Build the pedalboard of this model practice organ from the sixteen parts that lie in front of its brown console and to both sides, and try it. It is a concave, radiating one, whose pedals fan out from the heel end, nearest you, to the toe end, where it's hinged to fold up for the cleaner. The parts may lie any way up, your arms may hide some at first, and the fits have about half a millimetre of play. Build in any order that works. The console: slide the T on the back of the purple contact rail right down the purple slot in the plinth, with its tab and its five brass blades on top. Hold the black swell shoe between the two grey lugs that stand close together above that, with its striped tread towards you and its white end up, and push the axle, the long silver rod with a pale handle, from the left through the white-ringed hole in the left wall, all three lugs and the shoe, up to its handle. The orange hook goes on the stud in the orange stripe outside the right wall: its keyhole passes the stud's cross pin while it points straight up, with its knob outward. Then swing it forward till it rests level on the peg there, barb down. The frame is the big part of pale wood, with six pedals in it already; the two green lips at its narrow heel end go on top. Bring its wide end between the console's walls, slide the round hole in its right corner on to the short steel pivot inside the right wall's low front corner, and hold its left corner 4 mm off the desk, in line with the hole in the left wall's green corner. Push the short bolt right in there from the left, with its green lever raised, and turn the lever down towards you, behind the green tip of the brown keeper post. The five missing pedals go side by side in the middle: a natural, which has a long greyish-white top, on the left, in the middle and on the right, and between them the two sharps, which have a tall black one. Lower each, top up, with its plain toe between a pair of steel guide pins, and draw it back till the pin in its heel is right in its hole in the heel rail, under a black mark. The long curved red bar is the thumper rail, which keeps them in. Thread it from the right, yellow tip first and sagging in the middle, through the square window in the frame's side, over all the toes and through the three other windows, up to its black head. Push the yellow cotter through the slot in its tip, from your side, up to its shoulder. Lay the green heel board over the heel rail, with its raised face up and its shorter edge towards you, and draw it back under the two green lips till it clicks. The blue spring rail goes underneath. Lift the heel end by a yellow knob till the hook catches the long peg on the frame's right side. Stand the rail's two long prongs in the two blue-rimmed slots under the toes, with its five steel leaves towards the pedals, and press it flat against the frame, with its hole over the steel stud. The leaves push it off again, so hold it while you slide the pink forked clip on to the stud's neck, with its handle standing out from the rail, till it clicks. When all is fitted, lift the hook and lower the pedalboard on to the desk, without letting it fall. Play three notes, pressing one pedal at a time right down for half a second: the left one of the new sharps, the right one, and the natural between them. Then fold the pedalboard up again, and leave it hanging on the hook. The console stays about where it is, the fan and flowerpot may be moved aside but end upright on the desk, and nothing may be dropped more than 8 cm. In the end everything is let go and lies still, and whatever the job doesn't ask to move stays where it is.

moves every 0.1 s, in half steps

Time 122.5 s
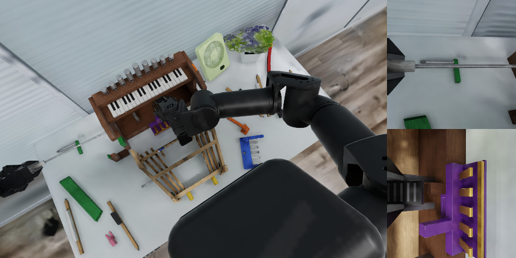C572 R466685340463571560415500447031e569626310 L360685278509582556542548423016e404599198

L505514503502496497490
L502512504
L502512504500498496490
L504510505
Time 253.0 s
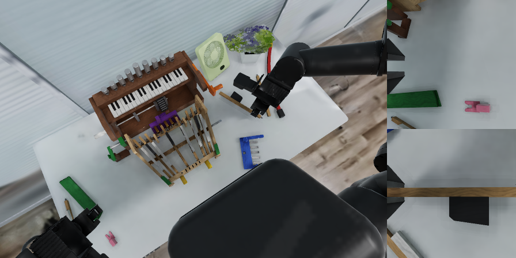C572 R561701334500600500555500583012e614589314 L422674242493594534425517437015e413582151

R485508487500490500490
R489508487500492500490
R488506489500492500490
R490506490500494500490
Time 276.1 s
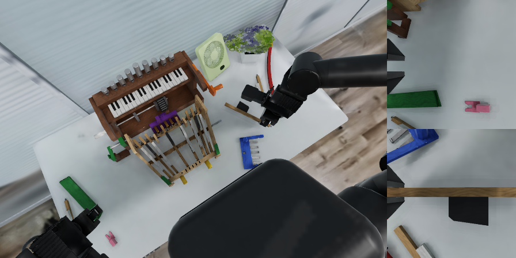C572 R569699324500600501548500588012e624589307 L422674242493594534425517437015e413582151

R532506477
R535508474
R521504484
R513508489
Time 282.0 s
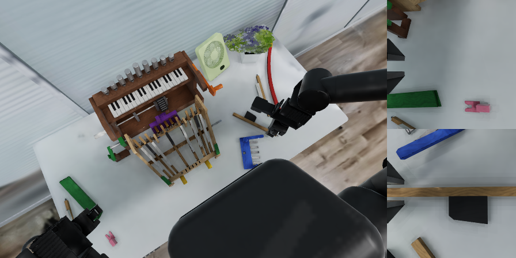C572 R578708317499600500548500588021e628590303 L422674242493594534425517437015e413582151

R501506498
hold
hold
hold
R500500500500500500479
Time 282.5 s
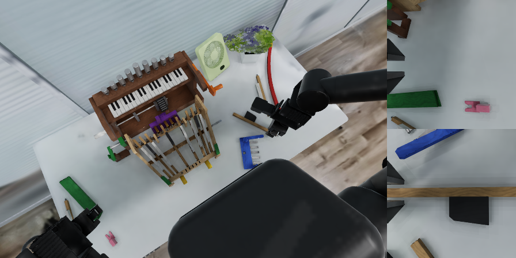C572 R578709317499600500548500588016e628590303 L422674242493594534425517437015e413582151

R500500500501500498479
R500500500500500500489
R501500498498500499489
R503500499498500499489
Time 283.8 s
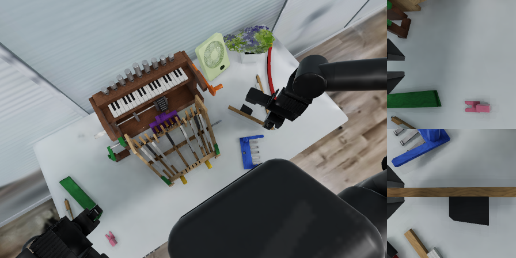C572 R572699321500600499548501587012e626588305 L422674242493594534425517437015e413582151

R463496525
R468500523
R466506524
R461504524
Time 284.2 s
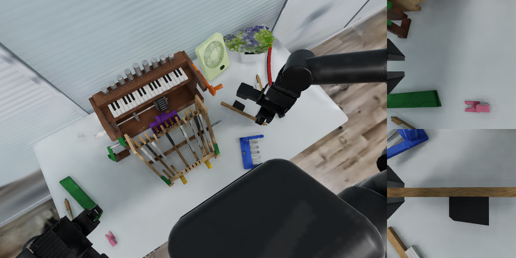C572 R565700326500600499548501588012e620590311 L422674242493594534425517437015e413582151

R477502517
R481506512
R482510511
R484512507
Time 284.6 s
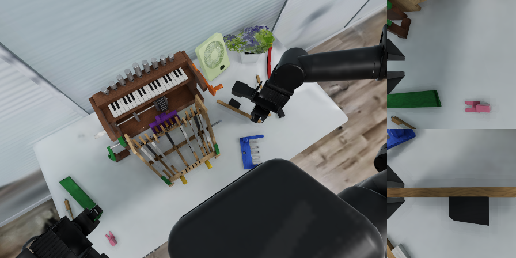C572 R560701329500600499548501588012e615591313 L422674242493594534425517437015e413582151

R487510506
R487508506
R487508506e493514501
R487510506e495514501
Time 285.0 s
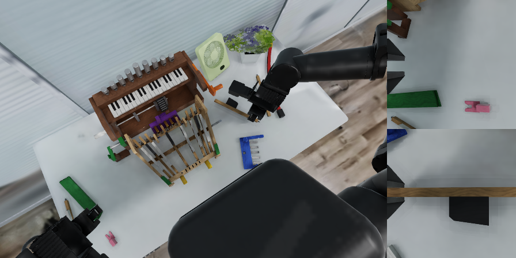C572 R558703330500600499548501588012e613593314 L422674242493594534425517437015e413582151

R489508503
R495504501
R496500502
hold
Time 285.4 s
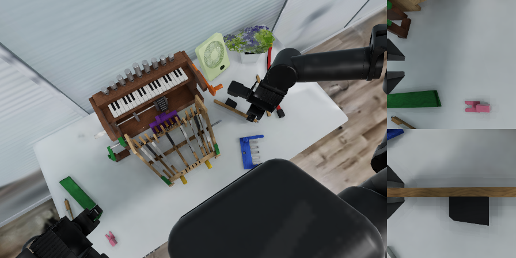C572 R558704330500600499548501588012e612594315 L422674242493594534425517437015e413582151

R496498500
R496498500
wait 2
R497506501502500501490
R497514501
R501516498
R501516498501498498490
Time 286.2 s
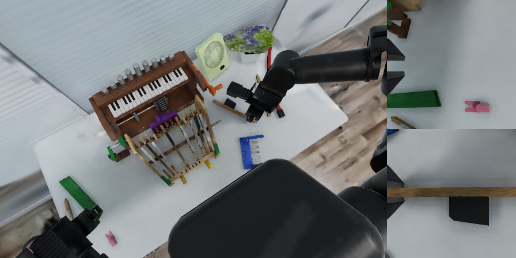C572 R557706331499600500548500588012e612595315 L422674242493594534425517437015e413582151

R501516498
R501516498
R503510499
R503504499
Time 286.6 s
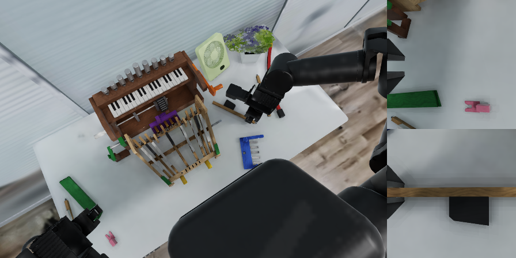C572 R557708330500600501547500588012e611596315 L422674242493594534425517437015e413582151

hold
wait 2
R502500501500500500518
R500500500500500500518
R500500500500500500514
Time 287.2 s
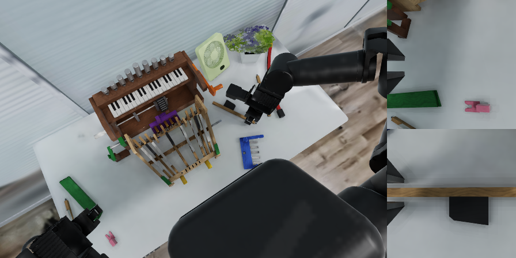C572 R557708330500600500547500588026e611596315 L422674242493594534425517437015e413582151

hold
hold
hold
R500502500500500500472
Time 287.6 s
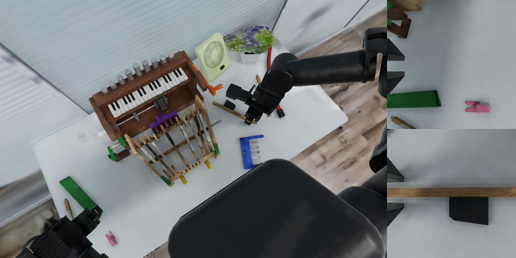C572 R557708330500600500547500588022e611596315 L422674242493594534425517437015e413582151

R498504499502500501472
R498502499500500500484
R500502500500500500489
R500502500500500500489
R500502500500500500489
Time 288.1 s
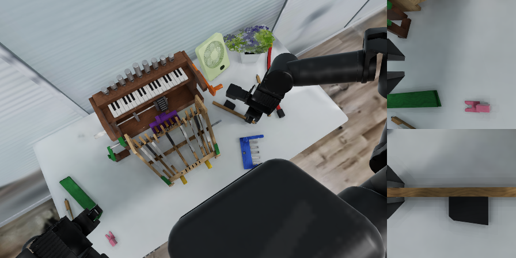C572 R557708331500600501547499588012e611595315 L422674242493594534425517437015e412582152

R501478498 L521486512494508494513
R501452498 L540474523487516490513
R493432501508488507490 L541466537490520490508
R487426502515476513490 L541468537490520490500
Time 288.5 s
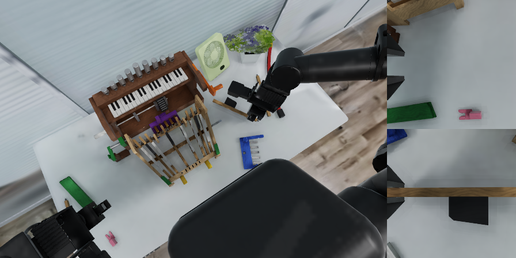C572 R557699330497600504542497591012e615592313 L430670245504597525420518443026e409584159

R492448498510482510490 L526478527494514494500
R487448495511482509490 L531476527495514493500
R480436491516474512490 L542472526488516489500
R469432485519470515490 L546466536490520490500
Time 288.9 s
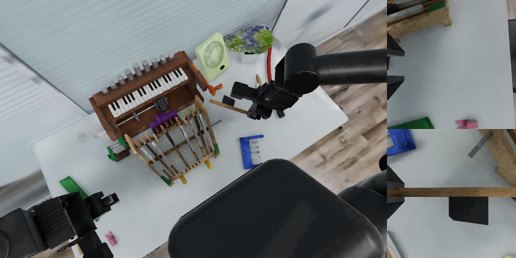C572 R554688329488598513527491596012e623587308 L438665249513598516415520451026e405587169

R467438481517470514490 L549468535490522490500
R464444475517470514490 L549468535489522487500
R459448475519470515490 L549468535489520487500
R455454470517470514490 L547468534488520489500
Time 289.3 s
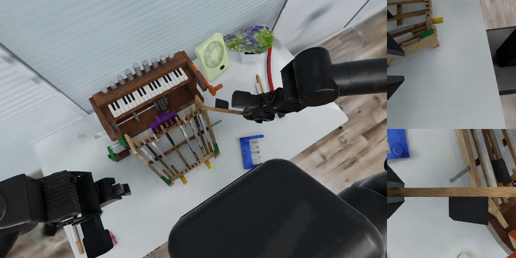C572 R546677324474594522506479598012e628585303 L449658255525597504411524462026e403589185

R452458468517470514490 L551470531488522489500
R448464466517470514490 L553472532488522489500e504520583
R447470463515470513490 L552472530488520489500e508520583
R447476460515470513490 L557476530487520486500
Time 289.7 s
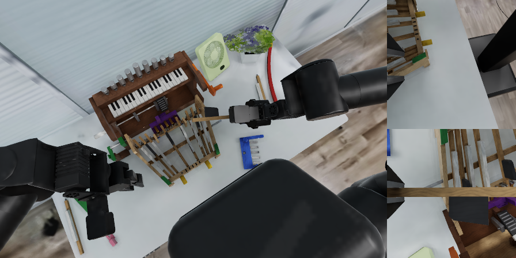C572 R535669318459587527488466593012e629585302 L460652261533594491409530473026e403592201

R446480458515472513490 L555476529487522486500
R447484456515472511490 L555476529486522488500
R444486457515470511490 L556478527486520488500
R444488457515470513490 L559480526488520489500
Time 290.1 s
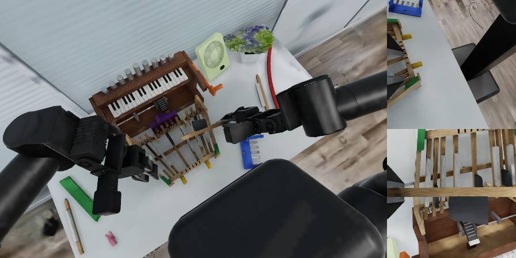C572 R523665311446579528473452584012e626587305 L471647266540588476409537483026e408593218

R446492453514470512490e484526512 L558484524488522489500
R447496451514470512490e479530513 L560496516488520489500
R447500451514472512490 L561510510489518491500
R449502452515470511490 L537510503494510494500
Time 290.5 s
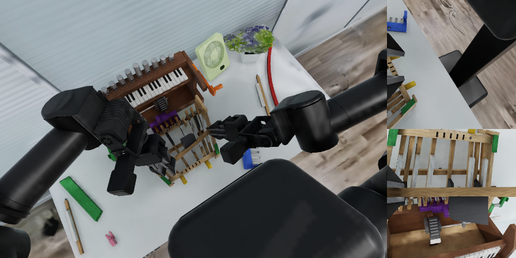C572 R513664305434571525463441572012e623591308 L482646269543583465410542491026e415594231

R448500454514468512490 L513506501
R452504459514470512490
R455506465516472512490
R458506469516470512490
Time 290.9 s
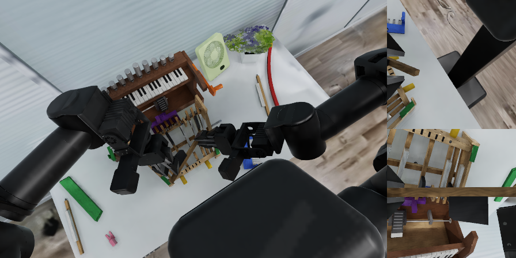C572 R501663295421560515455427552012e617595312 L483646269543583463410543492026e416595232

R465506473515472511490
R480506486510484506490e492514502
R482504487509486505490e496512500
R480502486509482508490
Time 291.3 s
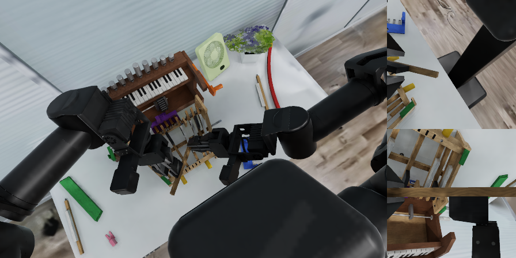C572 R495663291416554508453421538012e614597313 L483646269543583463410543492026e416595232

R484504488509484508490
R491504495507490504490 Le500490504
R490502494506488506490 Le500490504
R489500496509486508490
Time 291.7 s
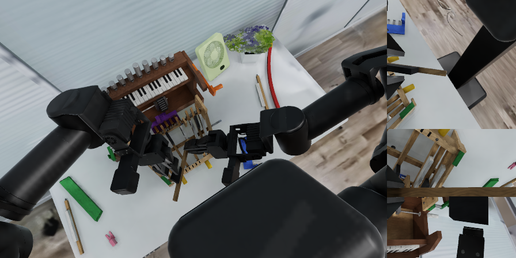C572 R493664290413549502453416529012e613597313 L484646269543582463410543492026e416594232

R490502497510486506490
R491500495509486505490
R490500497511480509490
R490500497515474513490
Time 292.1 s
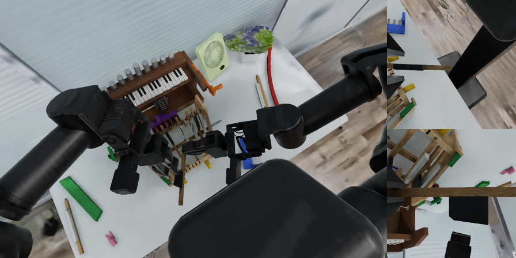C572 R491664288410544493456412515012e612597314 L484646269543583463410543492026e416594232

R495502504512486507490
R500502504
hold
hold
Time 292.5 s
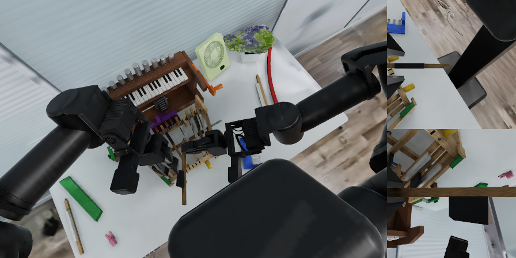C572 R491664288410543492457411511012e611596315 L484646269543583463410543492026e416594232

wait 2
L508516491
L515528486
L513522485
L511516488
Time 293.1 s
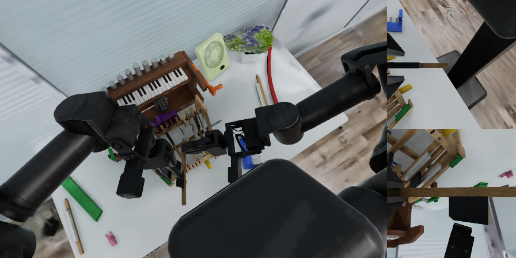C572 R491664288410543492457411510012e611596315 L486651267543583464410543492026e416597232

L510518490
L510518490500500500500
L507510492
L506508494
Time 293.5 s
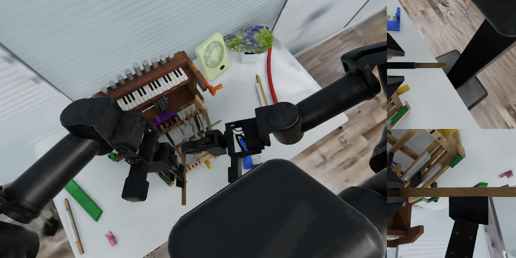C572 R491664288410543492457411510012e611596315 L487654265542583464410543493026e416599231

L507510495
L508510493
L508510493
L506510494
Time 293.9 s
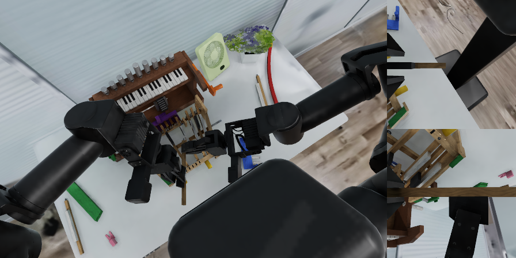C572 R491664288410543492457411510012e611596315 L488655265542583464410542492026e416600231

L505506496
L504502498
hold
hold
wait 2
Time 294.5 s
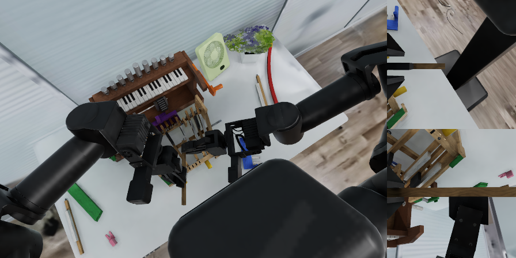C572 R491664288410543492457411510012e611596315 L489656264542583464410543492026e416601230

L500500500500500500474
L500500500500500500474
L500500500500500500485
L500500500500500500492
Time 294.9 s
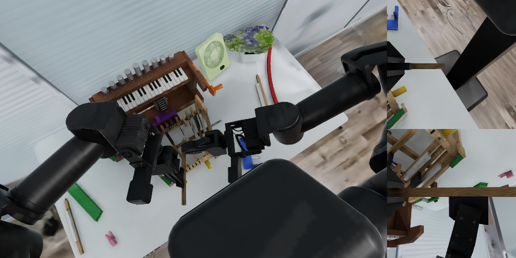C572 R491664288410543492457411510012e611596315 L489656264542583464410543492009e416601230

L500500500500500500492
L500500500500500500492
R500500500500500500514
R500500500500500500514
R500500500500500500511
hold
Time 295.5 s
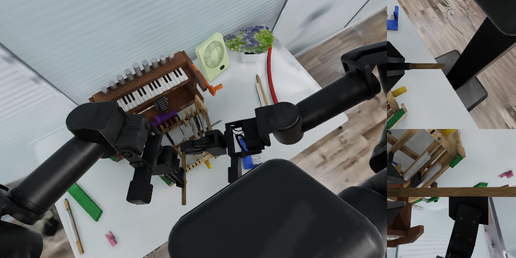C572 R491664288410543492457411510024e611596315 L489656264542583464410543492009e416601230

hold
hold
R522490501500500500505 L499486502497486510492
R543480501500500500505 L498472503493472517492
R553476505 L495464504492470518492
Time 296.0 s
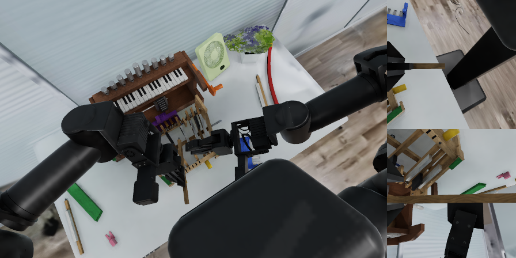C572 R496661288410543492457410510028e618594311 L489653265541585466409535478009e414597228

R553474505 L495468504492470518492
R553476507 L495472504494470519492
R553476507 L494474506494470519492
R557484517501500494500 L495476509493468517492
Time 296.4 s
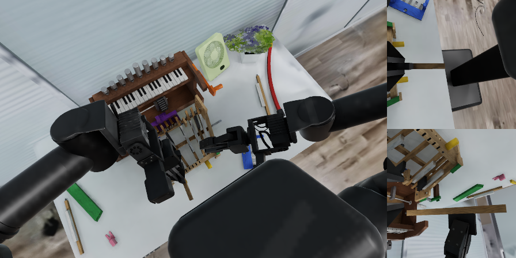C572 R507657288411544491455411510028e630589301 L489648266537588470413521455009e411590225

R562494524501498489500 L496480511493468517492
R559502538503500486500 L496482511495468518492
R558510544506500481500 L498484512495468518492e498488496
R555512545506498481500 L497486514494468515492e498492499
